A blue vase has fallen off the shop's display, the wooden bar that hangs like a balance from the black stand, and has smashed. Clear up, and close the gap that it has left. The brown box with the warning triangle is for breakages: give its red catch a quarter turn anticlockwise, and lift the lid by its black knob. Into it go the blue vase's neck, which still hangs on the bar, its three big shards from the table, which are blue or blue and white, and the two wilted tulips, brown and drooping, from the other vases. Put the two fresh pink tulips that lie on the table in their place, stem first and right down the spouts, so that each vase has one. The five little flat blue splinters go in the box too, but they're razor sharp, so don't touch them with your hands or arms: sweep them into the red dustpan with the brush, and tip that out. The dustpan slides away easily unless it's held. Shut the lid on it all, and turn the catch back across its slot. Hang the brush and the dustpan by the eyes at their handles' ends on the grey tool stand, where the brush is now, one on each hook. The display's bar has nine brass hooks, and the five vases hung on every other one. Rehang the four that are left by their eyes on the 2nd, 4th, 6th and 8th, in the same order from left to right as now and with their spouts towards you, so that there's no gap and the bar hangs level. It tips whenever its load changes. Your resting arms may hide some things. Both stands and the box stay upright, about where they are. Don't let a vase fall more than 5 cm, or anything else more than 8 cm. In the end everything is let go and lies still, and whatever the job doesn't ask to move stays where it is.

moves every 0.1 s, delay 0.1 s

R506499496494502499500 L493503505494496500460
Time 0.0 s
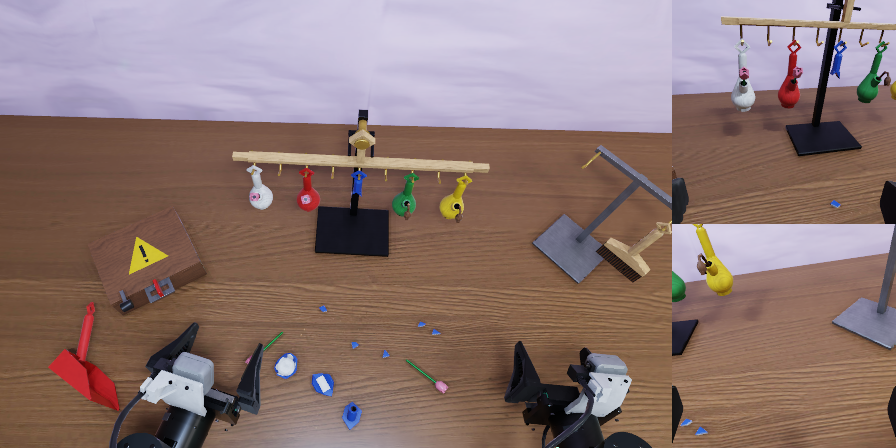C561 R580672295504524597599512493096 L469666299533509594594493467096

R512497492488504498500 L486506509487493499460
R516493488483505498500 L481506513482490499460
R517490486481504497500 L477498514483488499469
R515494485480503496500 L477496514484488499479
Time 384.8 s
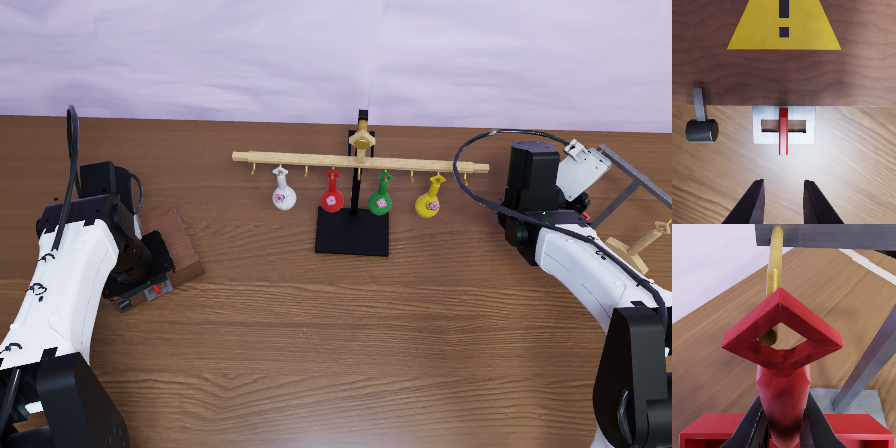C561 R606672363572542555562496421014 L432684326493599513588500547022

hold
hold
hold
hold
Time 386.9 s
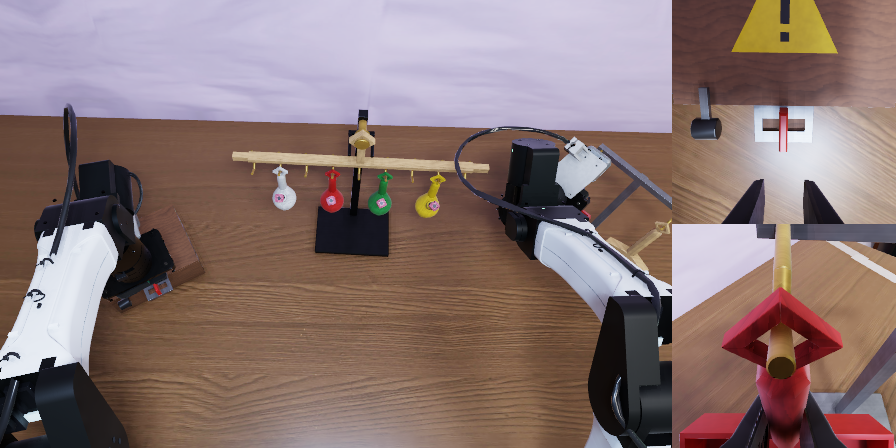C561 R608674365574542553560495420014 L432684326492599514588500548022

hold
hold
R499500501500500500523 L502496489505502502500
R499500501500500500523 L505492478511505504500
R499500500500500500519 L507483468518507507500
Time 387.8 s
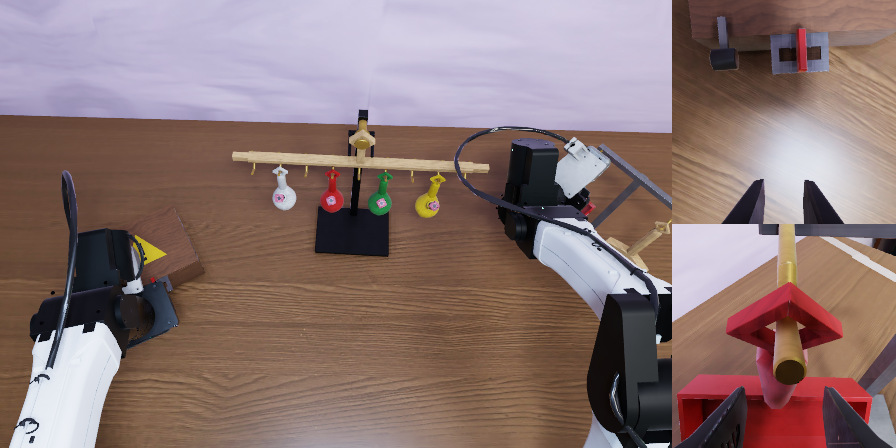C561 R608675366574542553560496420036 L436681307488592536592497539022

L503473477527511511500
R492497495 L504473476527511511500
R485496491500499500500 L505473475526511511500
R480494484 L507474476525511510500
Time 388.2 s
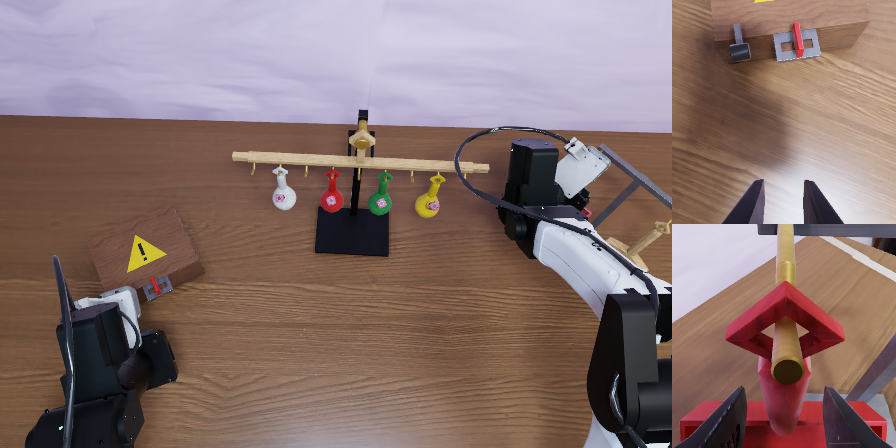C561 R607675366574542553560496420036 L437675296483579560595498530022

R475491479 L508475476523512509500
R477486468499498500500 L507484484515509506500
R481483460499496501500 L506491493507508503500
R485484456499496501500 L507497501502507501500
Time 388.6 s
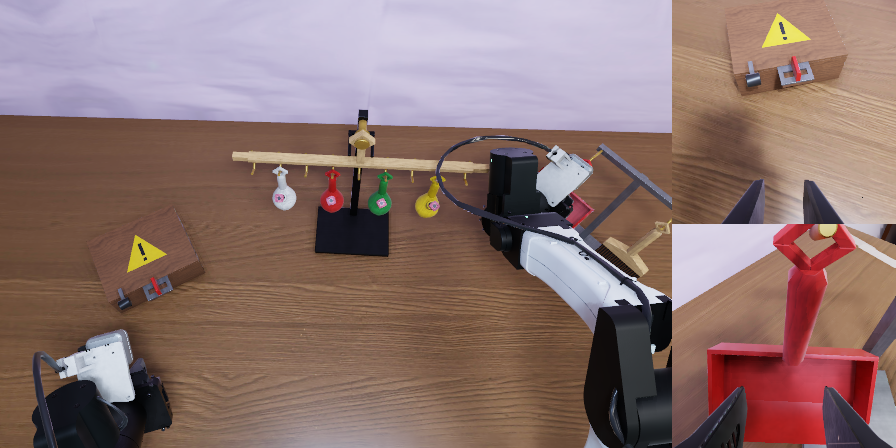C561 R598674359571544555563495423036 L438669290482564575597499524022

R491487455498493501500 L505497502502505501500
R495492454497490502500 L503496503502503501500
R498497452496488503500 L502495503503502501500
R497496468498489502500 L502495503503502500500
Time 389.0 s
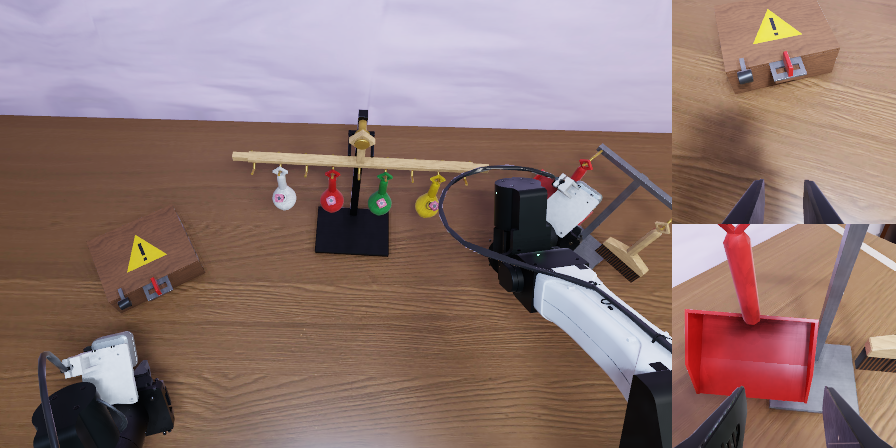C561 R597672343566547558568494427036 L439670289484565575598500521022

R495495471498488503500 L501495502503501500500
R495498468497486503500 L501495502
R496500458496484503500 L499495502
R497498469497487502500 L499497502
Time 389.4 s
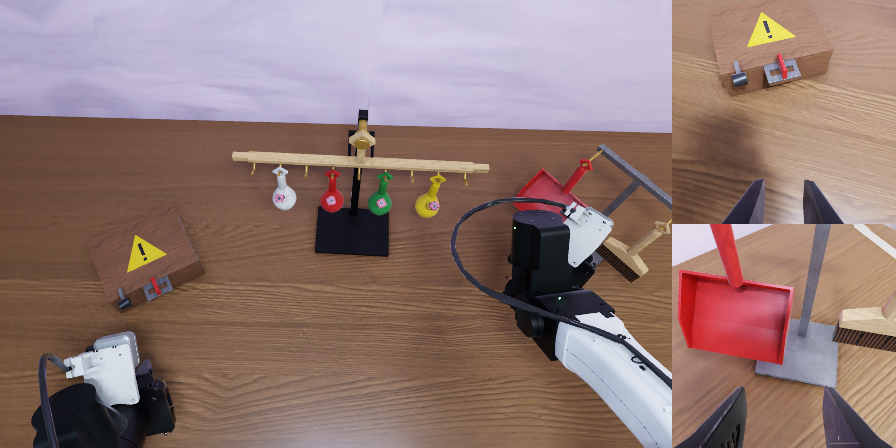C561 R595670332558550565576496435036 L439669290485563576598499520022

R496499469496487502500 L499497501
R495504466494486502500 L499498501
R496508454492484502500
R496506464494487501500
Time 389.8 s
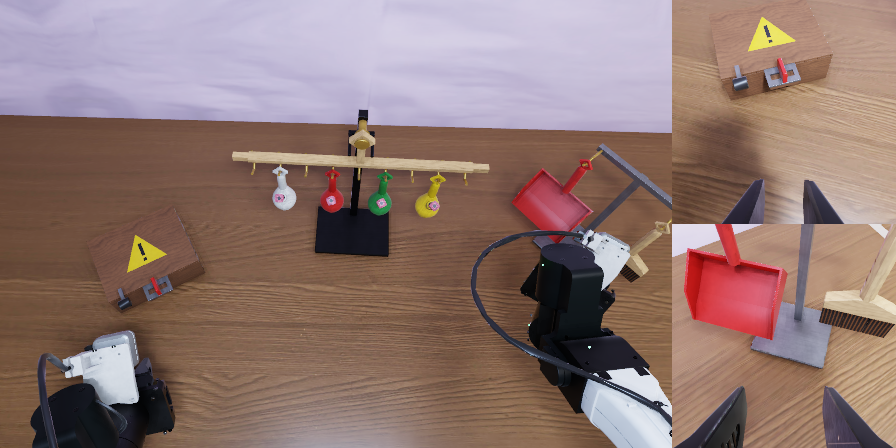C561 R595668322549551570582498443036 L439669290485563576598499520022

R494507465493486501500
R493511462492484501500
R494513453490483502500
R494510464492486501500
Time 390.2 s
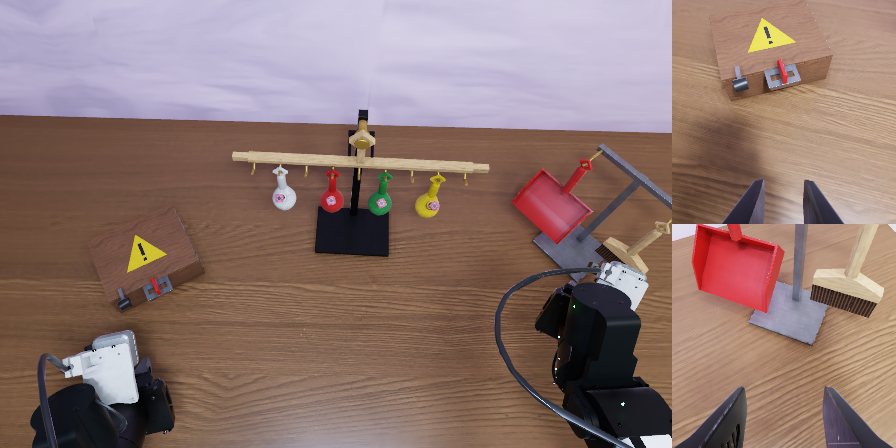C561 R595667310541553574588500452036 L439669290485563577598499520022

R491512464491485501500
R490518463490484501500
R492521459489484502500
R491515464492485502500
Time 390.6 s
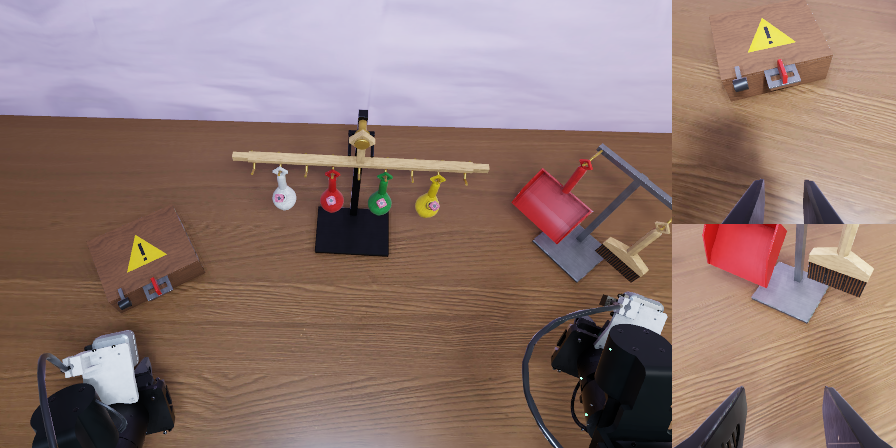C561 R595666300533555577592500461036 L439669290485563577598499520022

R489516475492487501500
R488518480491487501500
R489518481492489501500
R492513482494490501500
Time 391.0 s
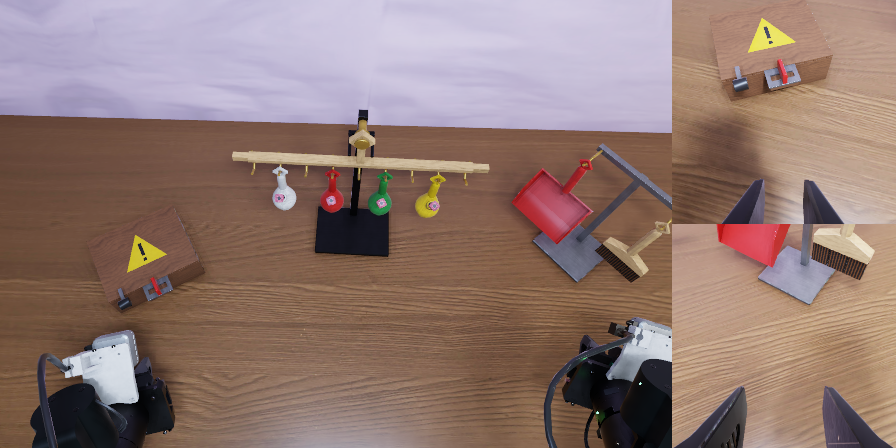C561 R594666293526558577595500468036 L439669290485563577598499520022

R491511484495491501500
R491511486495491501500
R491510487496491501500
R492507488497492501500
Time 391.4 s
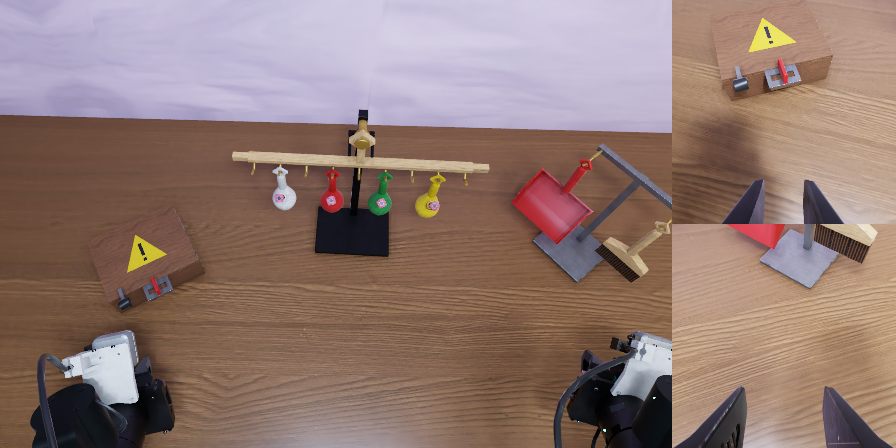C561 R594667289523561576596500471036 L439669290485563576598499520022

R492506489498492501500
R492505492498493501500
R492504495499494501500
R492503498499494501500
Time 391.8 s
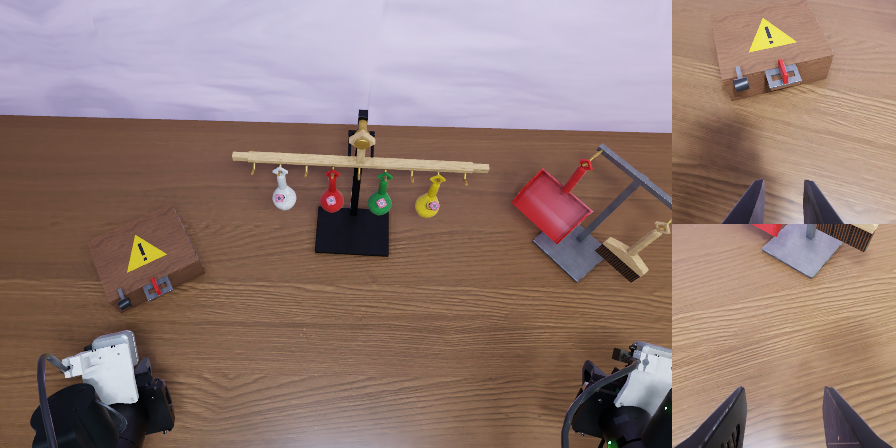C561 R593668287520563575597500474036 L439669290485563576598499520022

R494502499500495500500
R495501499500496500500
R495501499500496500500
R496501499500497500500
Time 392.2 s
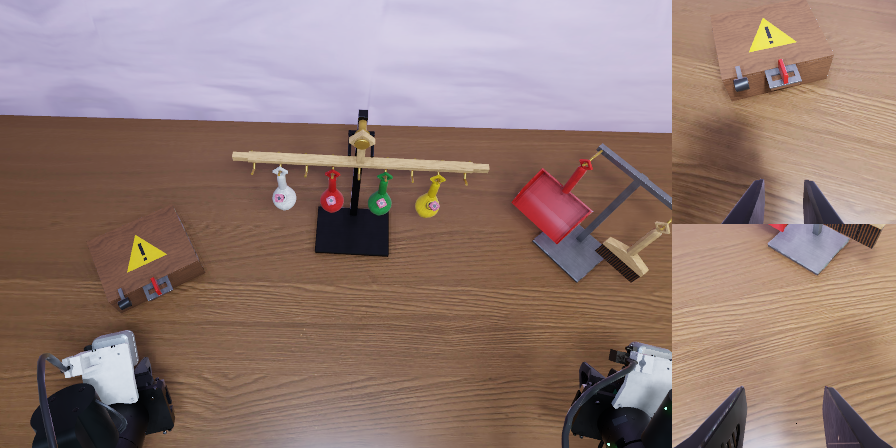C561 R592669286518563576597500476036 L439669290485563576598499520022

R497501499
hold
hold
hold
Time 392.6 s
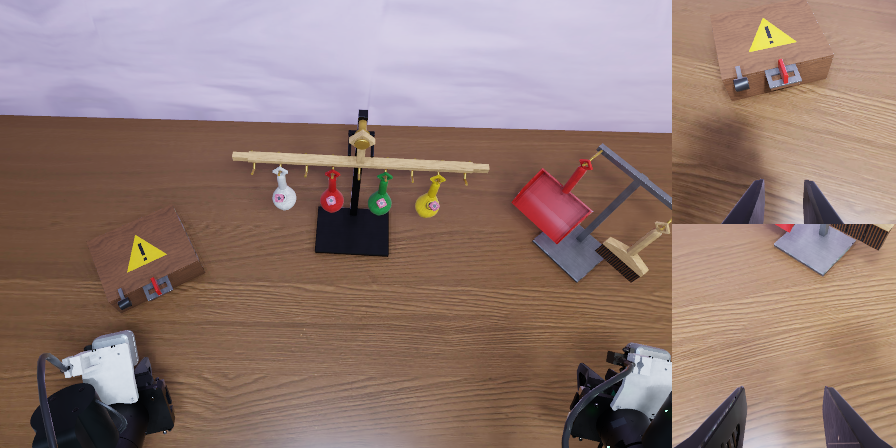C561 R592669286517563576598500478036 L439669290485563576598499520022

hold
hold
hold
hold
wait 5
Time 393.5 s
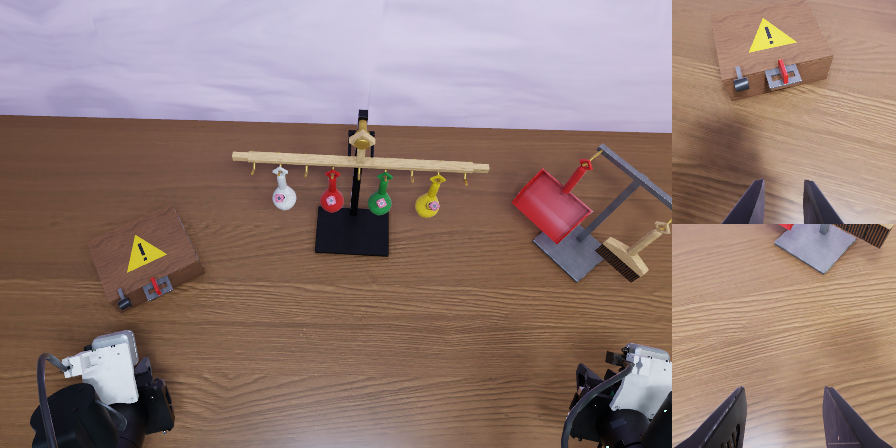C561 R592669286517563576598500478036 L439669290485563576598499520022

hold
hold
hold
hold
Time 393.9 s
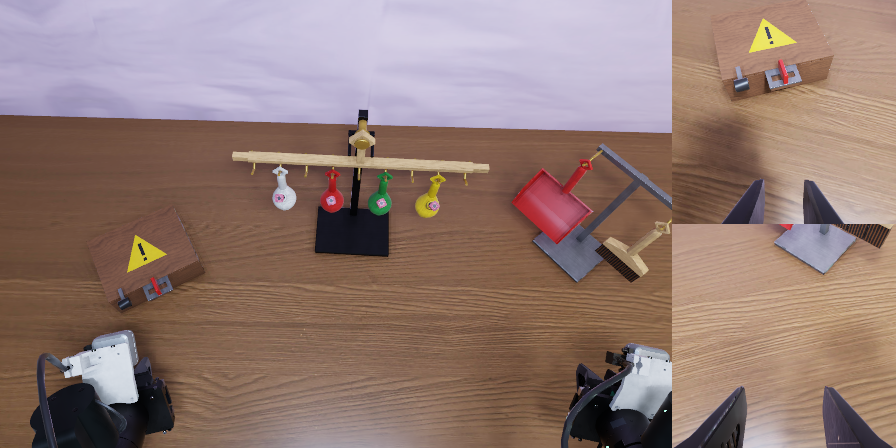C561 R592669286517563576598500478036 L439669290485563576598499520022

done
